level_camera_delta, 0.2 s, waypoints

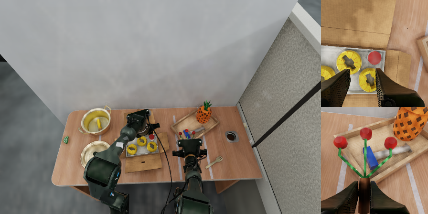R 147 925 380, 4 67 74, 100 -9 3, 14. L -77 881 434, 9 96 25, 96 -15 24, 34. Camera 1001, 0 83 56, 100 0 0

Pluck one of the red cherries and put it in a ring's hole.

R491500507504489494496 L536505501494497496499
